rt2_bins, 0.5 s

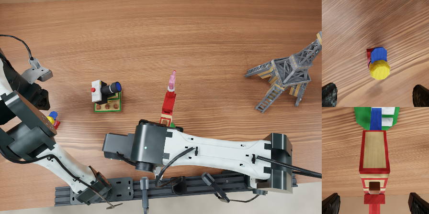R 153 42 190, 48 -17 -86, 28 96 -3, 68. L 282 432 128, -18 -13 -97, -50 -84 21, 66. Camera -4 50 883, 31 -1 -95, -7 -100 -1

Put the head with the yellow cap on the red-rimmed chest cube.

0 128 128 128 128 128 128 73 123 110 118 176 166 128 81
